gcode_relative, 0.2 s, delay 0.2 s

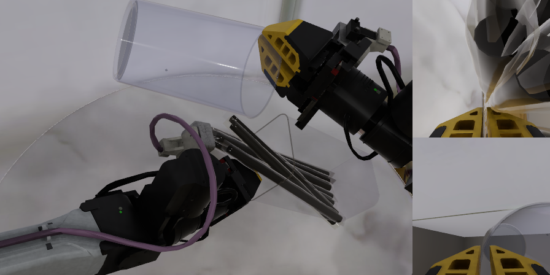R 216 -72 459, 69 69 23, 0 32 -95, 7. L 193 -60 203, 54 -71 -45, -5 -57 82, 2. Camera -183 52 897, 54 -7 -84, -13 -99 0

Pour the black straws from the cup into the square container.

T1 G91 G1 X1.5 Y-12.4 Z6.9 A-8.0 B0.6 C2.2 S0.0
T2 G91 G1 X3.0 Y18.4 Z-7.5 A3.7 B-0.2 C0.0 S0.0
